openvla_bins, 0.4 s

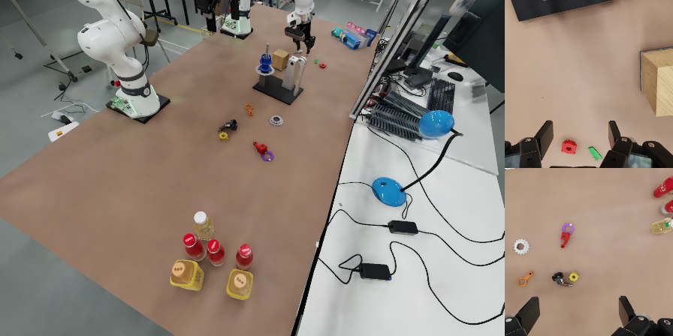R -72 -364 528, -1 60 80, -54 67 -51, 90. L 304 -703 1240, 20 41 89, -73 -55 42, 66. Camera 767, 6 -56 -83

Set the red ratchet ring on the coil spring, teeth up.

128 128 128 128 128 128 253 155 123 152 137 140 137 183
